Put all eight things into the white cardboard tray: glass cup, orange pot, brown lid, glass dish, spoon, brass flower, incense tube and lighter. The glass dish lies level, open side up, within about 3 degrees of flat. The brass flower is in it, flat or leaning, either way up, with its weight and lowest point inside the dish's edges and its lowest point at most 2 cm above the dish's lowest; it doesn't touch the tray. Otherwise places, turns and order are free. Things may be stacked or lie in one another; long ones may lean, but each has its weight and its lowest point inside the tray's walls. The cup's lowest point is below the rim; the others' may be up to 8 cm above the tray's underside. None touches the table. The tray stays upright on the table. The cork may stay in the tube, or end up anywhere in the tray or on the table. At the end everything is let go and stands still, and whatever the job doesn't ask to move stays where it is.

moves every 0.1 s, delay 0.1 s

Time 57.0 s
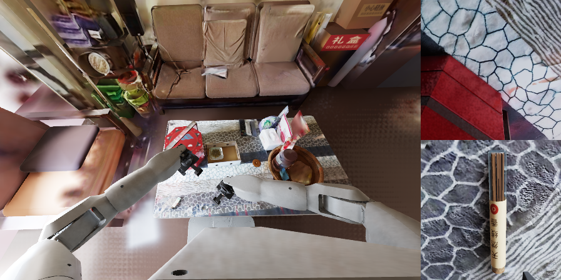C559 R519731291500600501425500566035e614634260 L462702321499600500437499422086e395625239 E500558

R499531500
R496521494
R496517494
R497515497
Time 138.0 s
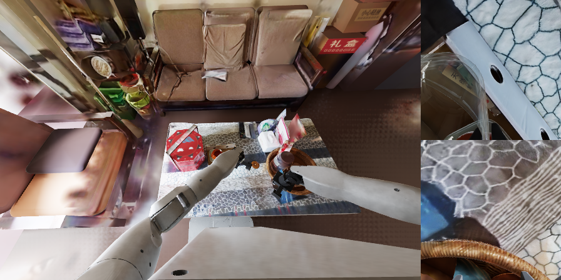C559 R599706293501600500425501566033e665587237 L539719338509598517451519415006e462641252 E500558

L490496536501495499495
L492496533501495499495
L496496523501497499495
L497501517500498499495
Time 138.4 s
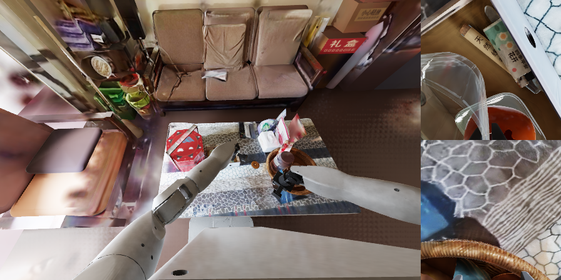C559 R599706293501600500425501566033e665587237 L535718349508598518456519412006e465639257 E500558

L498505514500498499495
L498505514500497500495
L497503512
L500500511
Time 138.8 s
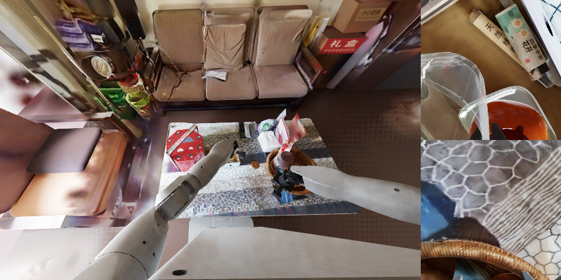C559 R599706293501600500425501566033e665587237 L533722354507598517459518411006e468637260 E500558

L500500510501499499495
L499500509
L499501508501498499495
L499501509
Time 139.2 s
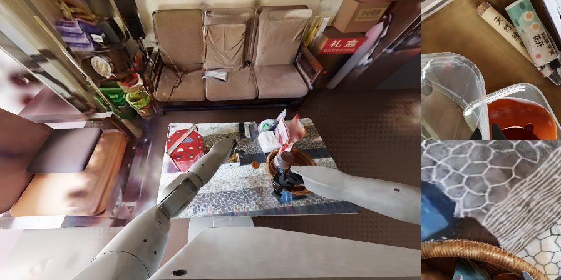C559 R599706293501600500425501566033e665587237 L532723357507598518460519410006e469636262 E500558

L500500507
L502498505
L502496503e498496505
L502497502e497497504
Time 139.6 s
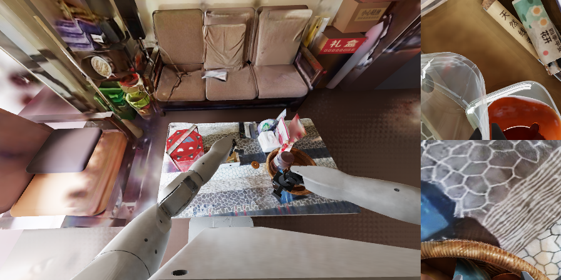C559 R599706293501600500425501566033e665587237 L532723358508598518461519410006e470635263 E500558

L500496504
L497498503
L498499501
hold
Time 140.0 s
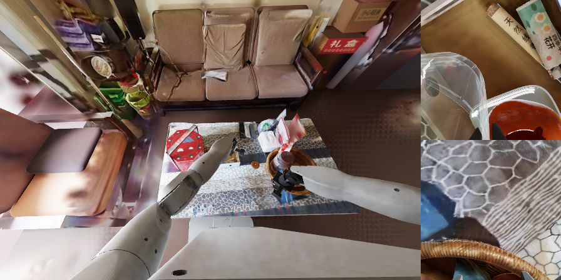C559 R599706293501600500425501566033e665587237 L533723358508598518460520410006e470635264 E500558

hold
hold
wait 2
L502512501
L502522502
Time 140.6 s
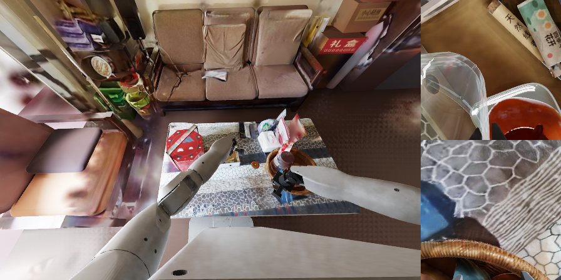C559 R599706293501600500425501566033e665587237 L532724360508598520461522410006e471635264 E500558

L503525500
L506519498
L509512500
L507509500
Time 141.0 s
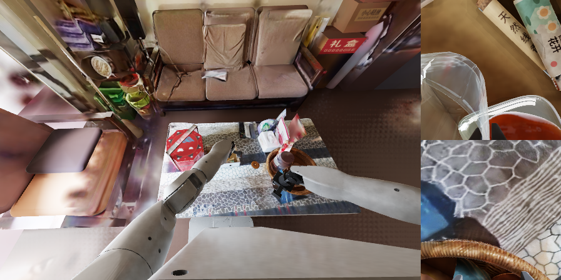C559 R599706293501600500425501566033e665587237 L531733359507598519461520410006e475633265 E500558

L505508499
L504507499
L504504499
L504503500
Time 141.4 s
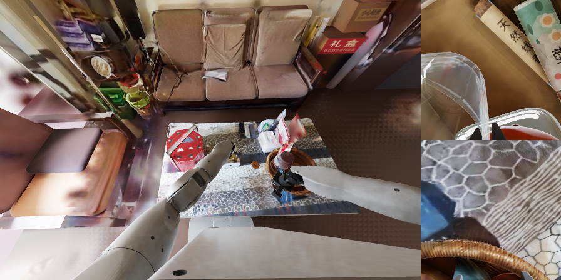C559 R599706293501600500425501566033e665587237 L531737359507598519461520410006e479632267 E500558

L505504500e505494507
L505505499e506493507
L501502501
L501500502500500500514
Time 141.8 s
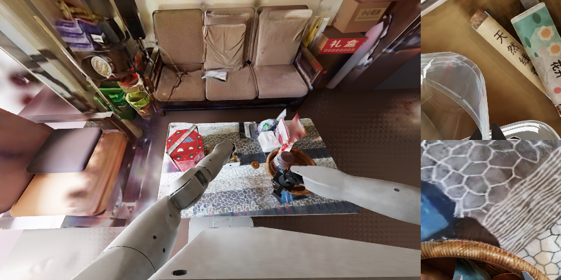C559 R599706293501600500425501566033e665587237 L532739359507598519461520410006e480631268 E500558

L503499501500500500513
L504498499499500500510
L504498498
L502499498
